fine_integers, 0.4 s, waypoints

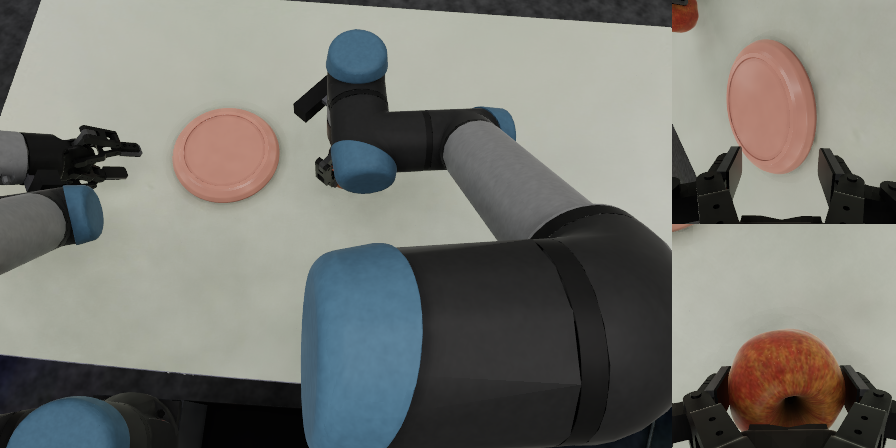R 471 -57 67, -1 0 -100, 77 -63 -1, 71. L 427 309 114, 37 -65 -67, -33 58 -75, 52. Camera 41 -49 890, 36 1 -93, 6 -100 2
47115,-5736,6655,-28348,-13408,122,7084,42710,30860,11439,-6985,25980,-11652,5235

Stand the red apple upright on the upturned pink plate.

48929,6210,11633,-28375,-13417,11,3148,42727,30864,11453,-6968,25983,-11622,5247
